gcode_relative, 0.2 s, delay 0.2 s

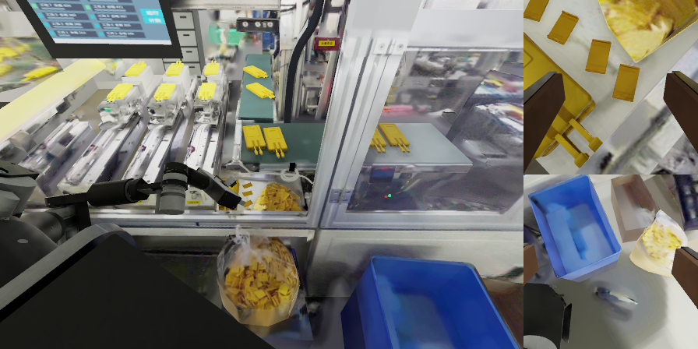R 243 -537 621, 56 2 -83, 3 -100 0, 74. L 573 407 92, 58 -15 -80, -25 -97 0, 52. Base. Head 32 42. Camera 120 29 729, 63 39 -67, 53 -85 1

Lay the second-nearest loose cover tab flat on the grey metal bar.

T2 G91 G1 X15.5 Y-3.5 Z-16.3 A0.6 B0.8 C-0.5 S30.2
